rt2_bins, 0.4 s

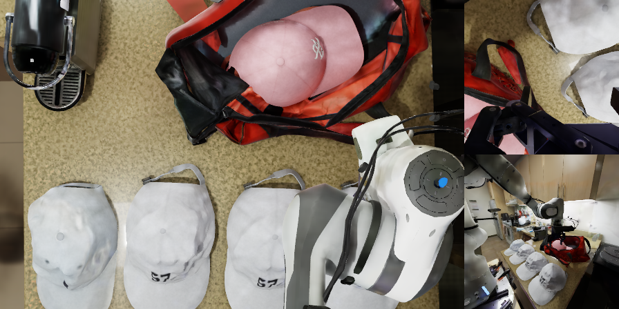R 487 -207 227, -1 -1 -100, -88 47 1, 89. Camera 510 9 1155, 3 0 -100, -2 -100 0

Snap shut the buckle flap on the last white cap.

0 128 128 128 129 128 129 0
